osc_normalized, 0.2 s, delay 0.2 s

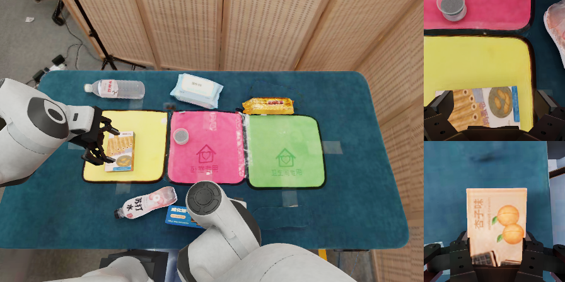R 201 -16 53, -6 -10 -99, -100 4 6, 45. L 388 324 138, 1 -41 -91, -100 -9 2, 85. Camera 153 -4 850, 37 3 -93, 9 -100 0

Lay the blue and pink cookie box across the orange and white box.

[0.102, 0.009, 0.117, 0.003, -0.010, 0.013, 0.88, -0.018, -0.167, 0.022, -0.019, -0.004, 0.005, -1.00]
